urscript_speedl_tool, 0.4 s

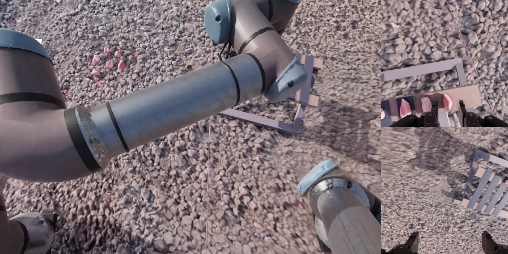R 523 346 332, -4 88 47, -100 -1 -5, 87. L 178 597 389, -1 100 -1, -89 0 45, 30. Camera 764, 1 94 34, 100 -1 0

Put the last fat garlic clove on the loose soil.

speedl(in_tool([0.000, 0.000, 0.000, 0.00, 0.00, 0.00]), a=5) # right
rq_move(0) # right
speedl(in_tool([0.001, 0.000, 0.000, 0.00, -0.02, 0.00]), a=5) # left
rq_move(144) # left
